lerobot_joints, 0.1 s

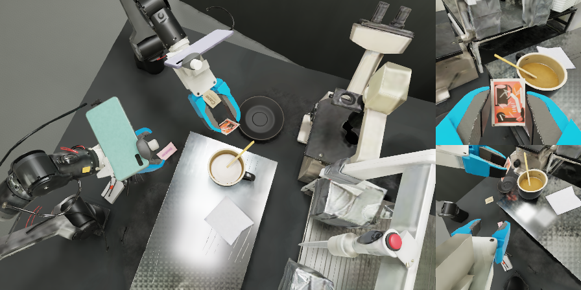R joints 56 45 -58 -1 65 153, 149 -66 214, 34 49 -81, 61 -76 -21, 67. L joints -39 58 -57 10 31 125, 317 35 250, 70 -53 -49, -59 -81 3, 41. Camera 372 -244 1014, -7 27 -96, 96 26 0
{"right_j1.pos": 55.8, "right_j2.pos": 45.4, "right_j3.pos": -58.1, "right_j4.pos": -0.6, "right_j5.pos": 64.9, "right_j6.pos": 152.7, "right_grip.pos": 45, "left_j1.pos": -38.7, "left_j2.pos": 57.8, "left_j3.pos": -57.0, "left_j4.pos": 9.6, "left_j5.pos": 31.3, "left_j6.pos": 125.0, "left_grip.pos": 28}

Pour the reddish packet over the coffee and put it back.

{"right_j1.pos": 55.8, "right_j2.pos": 45.4, "right_j3.pos": -58.1, "right_j4.pos": -0.6, "right_j5.pos": 64.9, "right_j6.pos": 152.7, "right_grip.pos": 45, "left_j1.pos": -34.3, "left_j2.pos": 63.4, "left_j3.pos": -62.1, "left_j4.pos": 5.2, "left_j5.pos": 49.6, "left_j6.pos": 132.0, "left_grip.pos": 25}
